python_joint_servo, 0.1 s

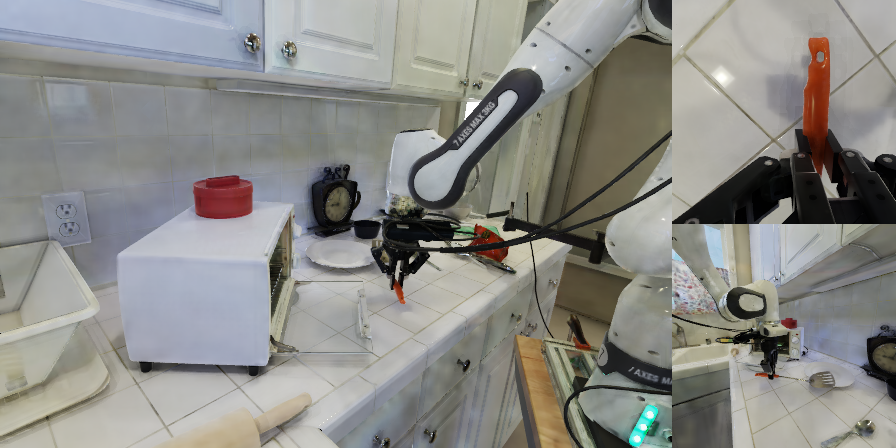R joints -50 -4 35 -148 0 148 53, 432 -122 43, 2 -3 -100, 93 37 1, 15. Camera 332 655 418, 29 -91 -29, -95 -32 4
arm.servo_j([-0.877, -0.062, 0.611, -2.592, 0.007, 2.583, 0.931])
arm.gripper.move(0.015)

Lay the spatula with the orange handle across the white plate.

arm.servo_j([-0.896, 0.081, 0.563, -2.328, -0.059, 2.391, 0.712])
arm.gripper.move(0.000)
